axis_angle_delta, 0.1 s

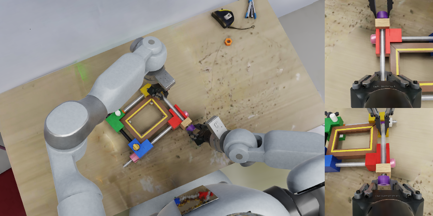R 272 -133 46, 45 22 -87, 27 -96 -10, 30. L 419 -91 46, -25 -7 -97, -27 96 0, 13. Camera 145 41 1239, 20 -9 -98, -42 -91 0

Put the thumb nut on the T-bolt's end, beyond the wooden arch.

right position: 0.6 -0.6 -0.2; rotation: 0.98 0.18 -0.01 6.6; gripper: 0.0
left gripper: 0.0
